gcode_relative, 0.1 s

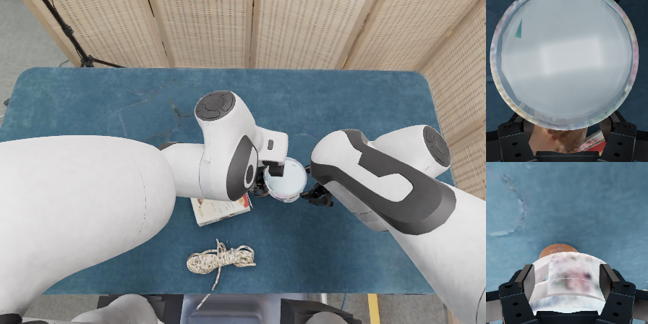R 372 -167 144, 6 41 -91, -99 10 -2, 56. L 380 -62 130, -4 -33 -94, -100 9 2, 56. Camera 147 -14 850, 35 2 -94, 9 -100 1

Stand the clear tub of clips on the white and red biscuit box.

T1 G91 G1 X-2.7 Y12.1 Z0.3 A0.0 B0.0 C0.0 S56.0
T2 G91 G1 X-2.9 Y12.1 Z-0.2 A-0.2 B0.1 C0.0 S56.4
